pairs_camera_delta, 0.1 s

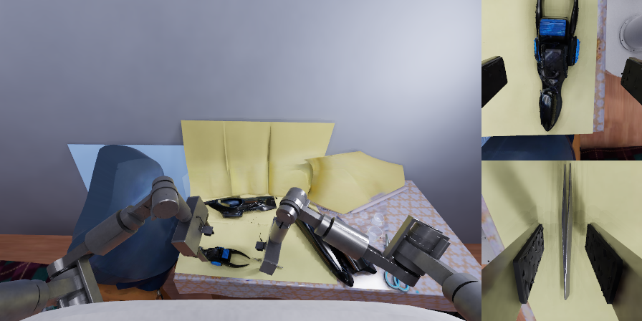R 98 384 801, -10 74 67, 31 -62 72, 33. L -120 303 748, 28 74 61, -10 65 -75, 94. Base. Camera 841, -1 -76 -65

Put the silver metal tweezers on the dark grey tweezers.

R: position x=-1 y=+5 z=+10 rotation rx=-1.3 ry=+3.8 rz=-3.7 grip=+1 | L: position x=+0 y=+0 z=+0 rotation rx=+0.0 ry=+0.1 rz=-0.1 | base forward=+0 left=+0 turn_left=+0.0
